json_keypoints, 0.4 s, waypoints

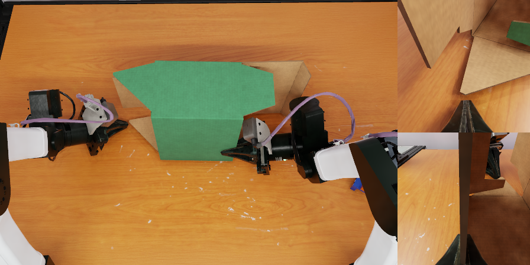R 287 -51 64, 1 98 -22, 100 -1 -2, 3. L 373 192 13, 37 -78 -50, -91 -42 -1, 0. Camera -7 -6 850, 40 2 -92, 0 -100 -2
{"right": {"points": [286.3, -168.2, 90.7, 275.8, -51.0, 64.4, 298.4, -51.3, 63.9]}, "left": {"points": [328.6, 285.8, 72.6, 363.8, 187.6, 12.5, 382.0, 196.0, 12.7]}}

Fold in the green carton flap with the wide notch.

{"right": {"points": [286.8, -168.0, 90.2, 278.0, -50.9, 63.7, 298.0, -51.2, 63.3]}, "left": {"points": [328.2, 259.8, 88.4, 364.1, 161.7, 28.6, 382.2, 170.3, 28.6]}}
